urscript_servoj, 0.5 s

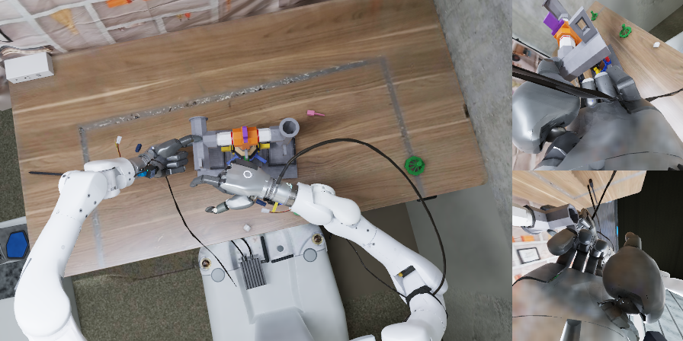R joints -45 -36 -31 -122 -21 13 15, 429 122 311, -1 83 -55, -86 -29 -42, 61, tips -58 -124 241, -56 -200 240, -11 -127 172, 11 -127 167, 23 -134 139. L joints -54 51 131 -83 -124 39 -12, 580 114 247, -11 -99 -1, 0 1 -100, 37, tips -74 141 220, -75 192 222, -32 148 127, -13 151 125, 2 166 111. Camera 290 20 1384, 16 -3 -99, -21 -98 0
servoj([-0.7845, -0.6302, -0.5395, -2.1291, -0.3596, 0.2232, 0.2623]) # right
rq_move(93) # right
set_thumb([-0.058, -0.124, 0.241]) # right
set_index([-0.056, -0.200, 0.240]) # right
set_middle([-0.011, -0.127, 0.172]) # right
set_ring([0.011, -0.127, 0.167]) # right
set_little([0.023, -0.134, 0.139]) # right
servoj([-0.9368, 0.8899, 2.2795, -1.4422, -2.1556, 0.6791, -0.2039]) # left
rq_move(156) # left
set_thumb([-0.074, 0.141, 0.220]) # left
set_index([-0.075, 0.192, 0.222]) # left
set_middle([-0.032, 0.148, 0.127]) # left
set_ring([-0.013, 0.151, 0.125]) # left
set_little([0.002, 0.166, 0.111]) # left

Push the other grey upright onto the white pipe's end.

rq_move(94) # right
servoj([-0.9359, 0.8711, 2.2744, -1.4413, -2.1744, 0.6858, -0.1897]) # left
rq_move(255) # left
